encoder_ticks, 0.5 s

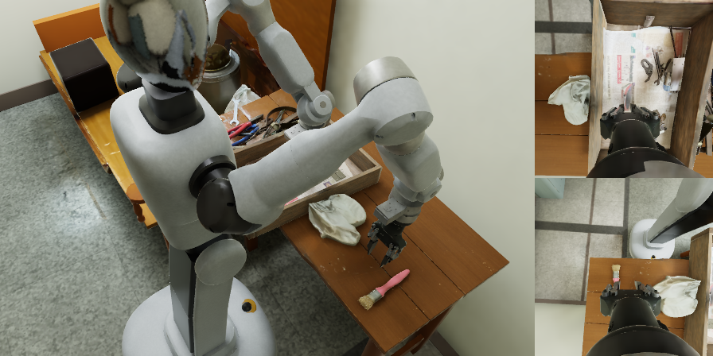R joints -107 -69 28 109 -23 41 -3, 344 -332 129, -17 0 -99, -5 100 1, 43. L joints 136 75 -71 -102 -6 -10 45, 406 48 57, 2 0 -100, -2 100 0, 18. Camera -206 -668 1130, 35 55 -76, 85 -53 0
831,1262,2363,3288,1787,2512,2013,43,3600,2903,1239,892,1985,1935,2565,18

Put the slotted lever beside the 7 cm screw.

831,1262,2363,3288,1787,2512,2013,44,3583,2737,1260,632,1854,2305,2550,36
